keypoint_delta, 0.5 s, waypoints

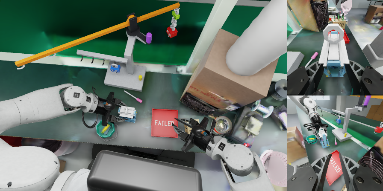R 126 750 107, -66 53 54, 63 0 77, 27. L -75 848 158, 77 62 -13, -15 -1 -99, 47. Camera 907, 0 96 28, 100 0 0

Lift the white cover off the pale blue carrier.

R500500500497500497503500504 L507505510489500474507498500
